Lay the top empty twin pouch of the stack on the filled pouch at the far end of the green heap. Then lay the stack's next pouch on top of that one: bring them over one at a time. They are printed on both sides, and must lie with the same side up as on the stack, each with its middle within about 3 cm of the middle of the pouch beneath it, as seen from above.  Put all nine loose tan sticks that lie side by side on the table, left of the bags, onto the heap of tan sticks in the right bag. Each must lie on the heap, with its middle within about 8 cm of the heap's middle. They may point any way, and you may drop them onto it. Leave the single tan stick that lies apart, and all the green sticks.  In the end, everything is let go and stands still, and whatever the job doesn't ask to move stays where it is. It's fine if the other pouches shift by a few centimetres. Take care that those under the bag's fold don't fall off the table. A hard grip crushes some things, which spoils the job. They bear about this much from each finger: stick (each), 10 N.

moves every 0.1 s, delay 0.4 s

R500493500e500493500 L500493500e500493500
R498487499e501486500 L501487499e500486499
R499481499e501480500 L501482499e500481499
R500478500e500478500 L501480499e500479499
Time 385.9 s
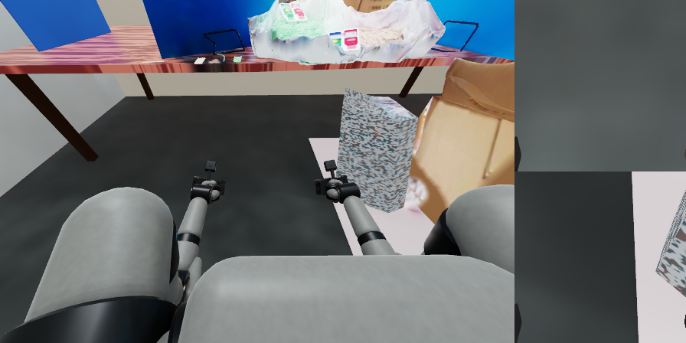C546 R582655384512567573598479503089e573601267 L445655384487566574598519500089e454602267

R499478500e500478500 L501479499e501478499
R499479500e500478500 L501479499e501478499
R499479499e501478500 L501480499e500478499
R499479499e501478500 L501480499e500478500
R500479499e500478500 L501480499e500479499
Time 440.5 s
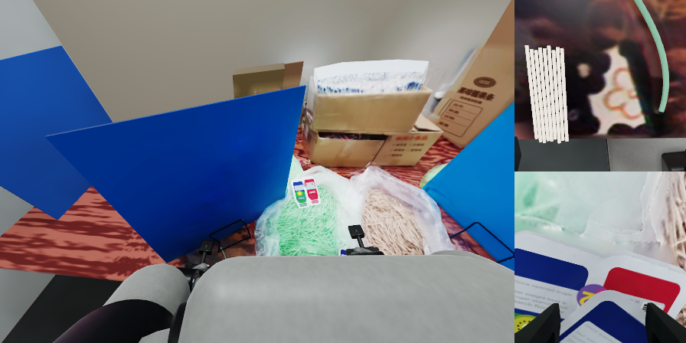C546 R597674307528589537596471497046e563605214 L455677294503596529600500491089e451598207

R507498488507503519500
R507499486507504519500
R508499486506504519500
R507499488507504520500
R510499490507504519500
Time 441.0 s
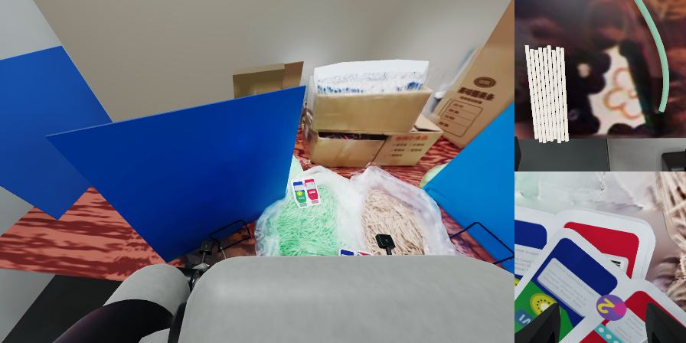C546 R603672300507589544599498489046e561602208 L455677294503596529600500491089e451598207

R510500492507504518500
R507501500508503518500
R506502503509503518500
R505503507509503519500e508507521
R507503507508504518500e509507525
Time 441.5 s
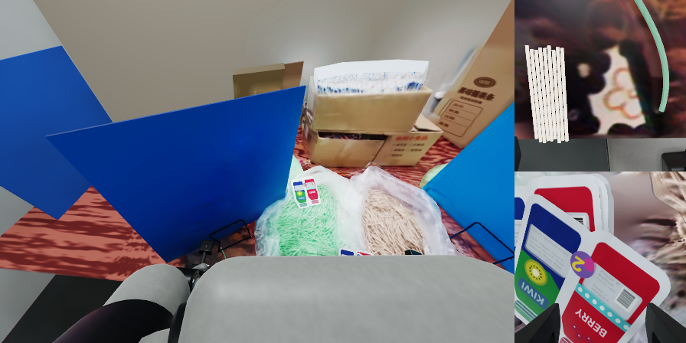C546 R610673290481582554592533481046e562601207 L455677294503596529600500491089e451598207

R507502509507504515500
R504502508507503514500
R502499507505501508500
R500496507503499502500
R498495507
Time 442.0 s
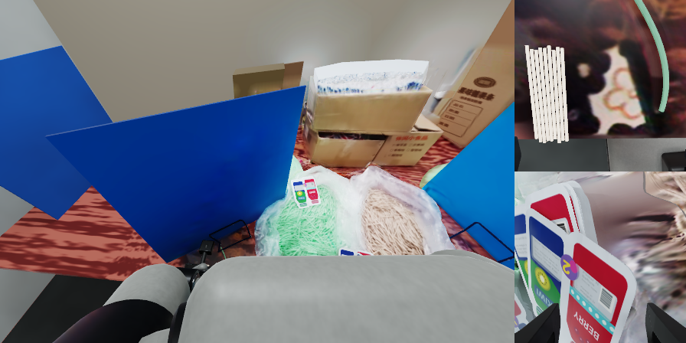C546 R615676289463567565576561480046e567603214 L455677294503596529600500491089e451598207

R497496506
R497496505
R497496505
R497497504
R498498503
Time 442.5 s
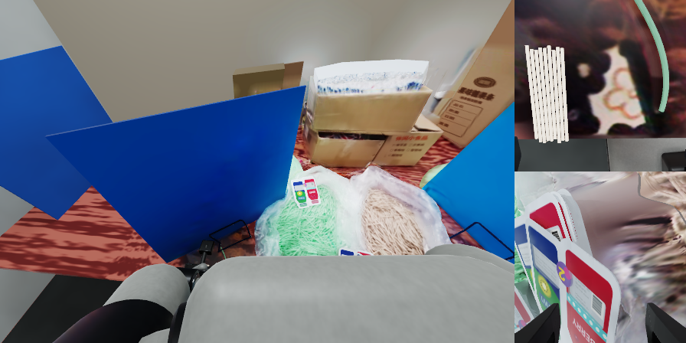C546 R616677289460561568570568480046e570604217 L455677294503596529600500491089e451598207

R499499502
hold
hold
hold
hold
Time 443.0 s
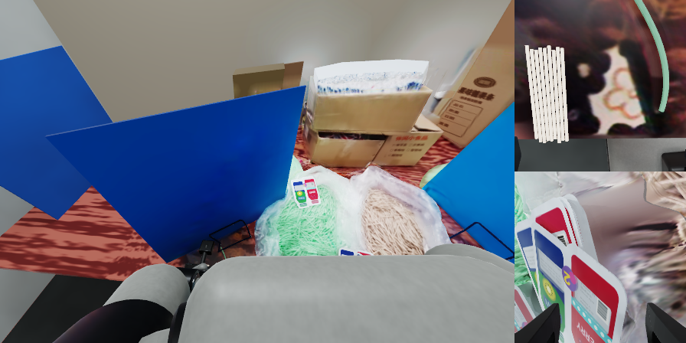C546 R616676290459560569570569482046e570604218 L455677294503596529600500491089e451598207

R498501500501505502500
R496503501502509504500
R495507502502510504500
R497508503501509503500
R497508506500505501500
R498507508
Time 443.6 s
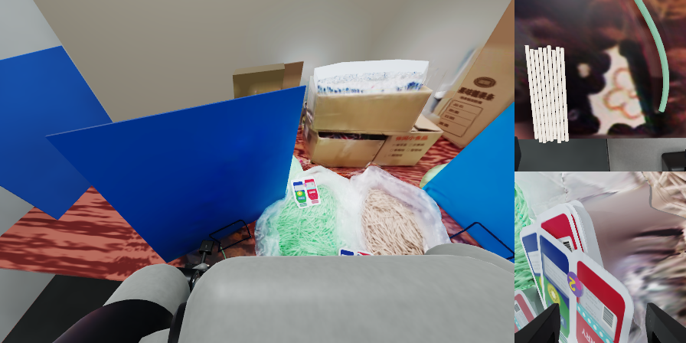C546 R615676292460557571569570482046e569604218 L455677294503596529600500491089e451598207

R499506505e495503510
R499503502e494502508
R498501500
R498500498499501500495
R498498499499501500495
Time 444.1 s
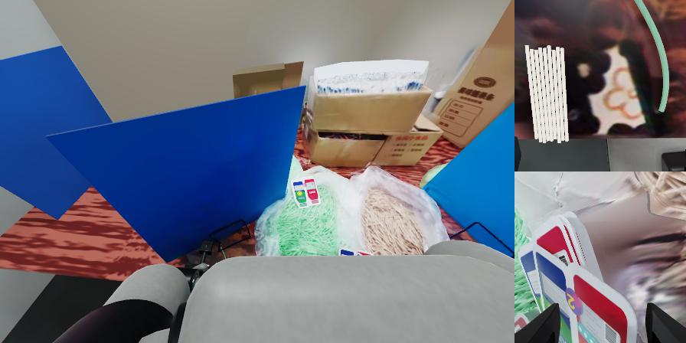C546 R614679294465555576565573477046e565606221 L455677294503596529600500491089e451598207

R497495498499500500490
R497494496498500500490
R498495494498501500490
R499497492498501500490
R500500493498501500490
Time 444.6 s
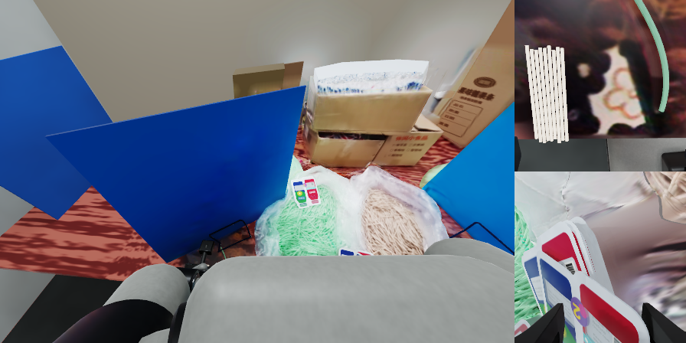C546 R612678296464554577564573479040e563607223 L455677294503596529600500491089e451598207

R501501495498501500490e496500502
R500501496499501500490
R500501496499501500491
R501500499499500500493
R501500499499500500495
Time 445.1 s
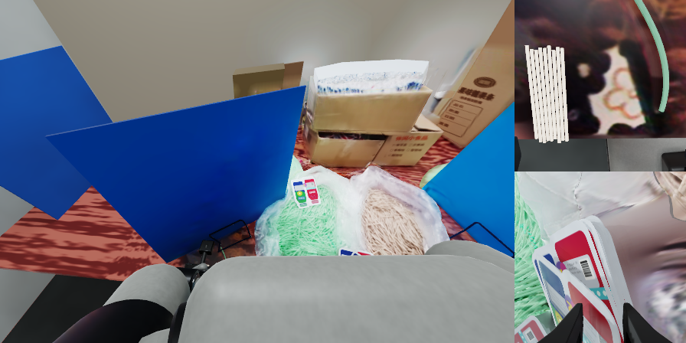C546 R611676295464554576565573478020e561607222 L455677294503596529600500491089e451598207

R501500499499500500495
hold
hold
hold
R500499499500500500505
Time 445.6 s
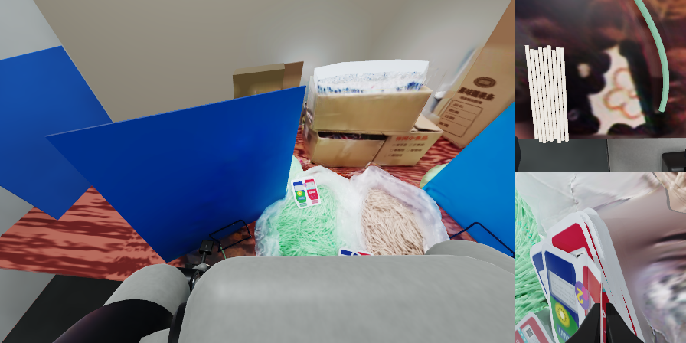C546 R611676295465555576564573477003e560607222 L455677294503596529600500491089e451598207

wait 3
R499492499
R499484499
R499472499
R497468497
R495466499
R492467503
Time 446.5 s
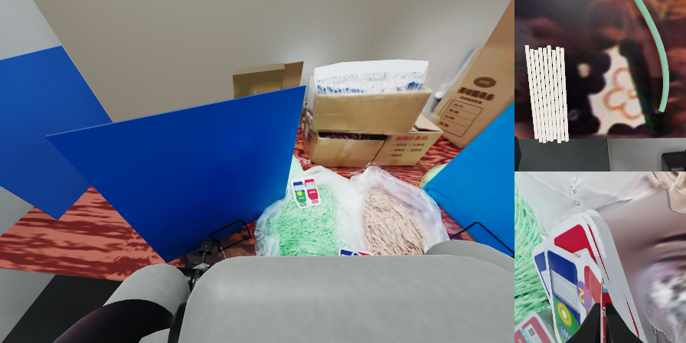C546 R611674295465555576564573477003e560607222 L455677294503596529600500491089e451598207

R485471516501495500500e496500502
R479475527501491499500e503501506
R475477537500488498500
R469476546501486498500
R472475547501486497500
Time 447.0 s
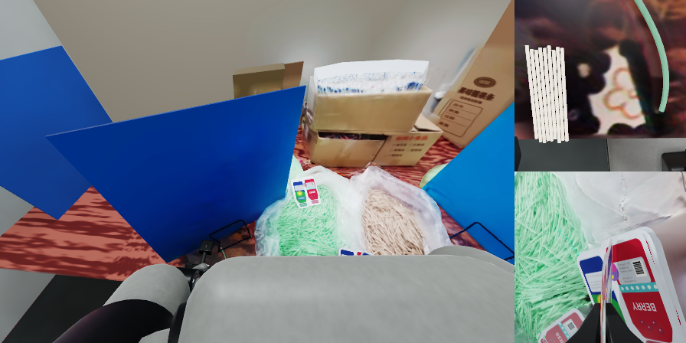C546 R610659295464556575565572477003e559606218 L455677294503596529600500491089e451598207

R473477545500487497500
R474479546500487497500
R474479547501486496500
R475480548501486496500
R476482548500487497500
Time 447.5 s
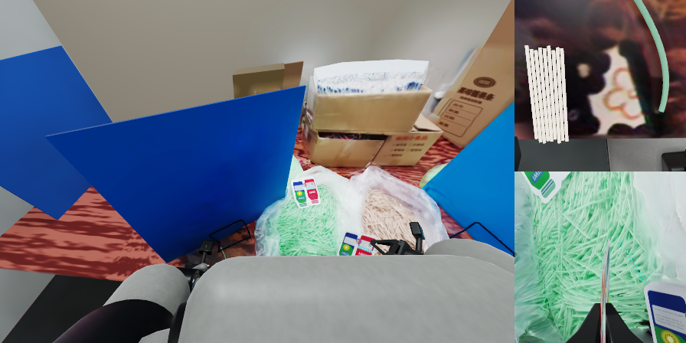C546 R596648313451556566569571491003e564607224 L455677294503596529600500491089e451598207

R478484550500488497500
R479485551500489496500
R479486551500489496500
R479486552500488497500
R480487552501488497500e520473552
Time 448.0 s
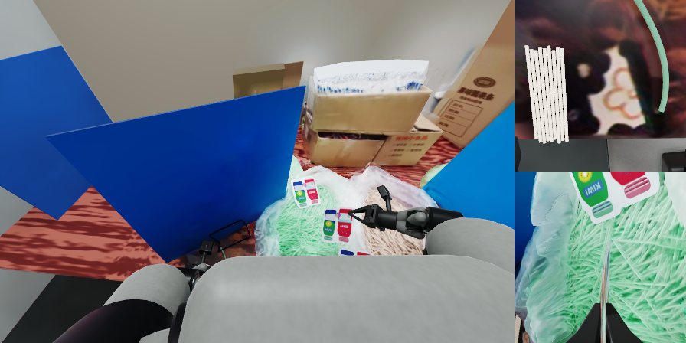C546 R582639337438558553572569508003e576606241 L455677294503596529600500491089e451598207

R481485553502488496500
R483485547502489497500
R485485543502491497500
R488488532501493498500
R490491523501495499500
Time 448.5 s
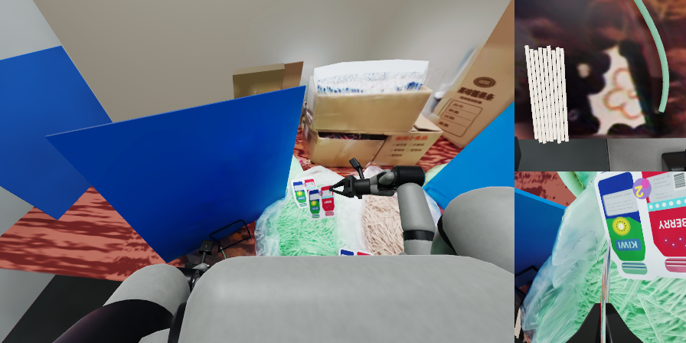C546 R570635361431561539571567522003e584597265 L455677294503596529600500491089e451598207

R493494512501497500500
R495497504
R496500500
R496502499
R496501500
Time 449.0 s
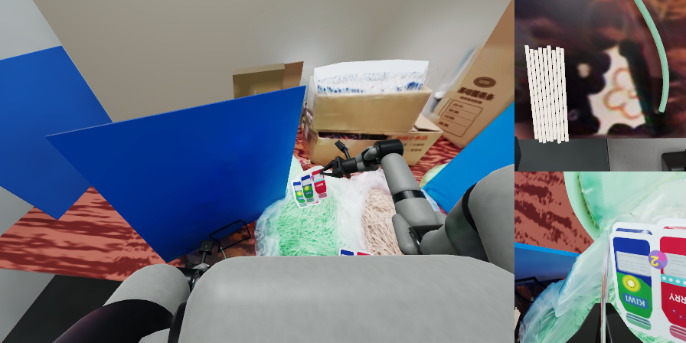C546 R565630378429563531570564531003e587585283 L455677294503596529600500491089e451598207

R497501500
R498500500
hold
hold
R495505501503498499500
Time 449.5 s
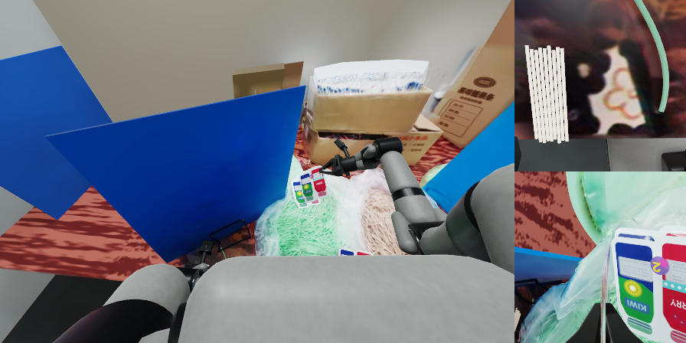C546 R565630378429563531570564532003e587585284 L455677294503596529600500491089e451598207

R491510501505496499500
R488517500505495499500
R488519501505496498500
R497518504503499497500
R505517506501502496500
R513515509500504493500
